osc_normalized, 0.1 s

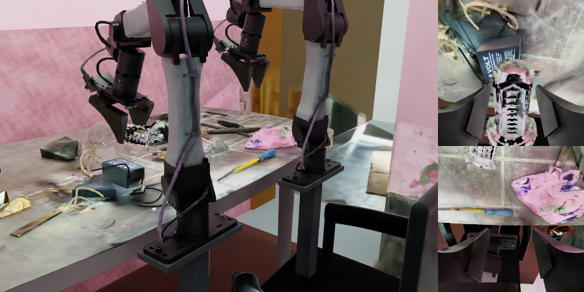R 250 -288 202, 25 3 -97, 9 -100 -1, 65. L 301 130 137, 31 6 -95, 21 -98 1, 69. Camera -558 813 443, 62 -73 -30, -76 -65 0

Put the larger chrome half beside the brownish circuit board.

[0.000, 0.000, 0.000, 0.000, 0.000, 0.000, -0.51, 0.076, -0.146, -0.004, 0.004, 0.000, 0.125, 0.36]
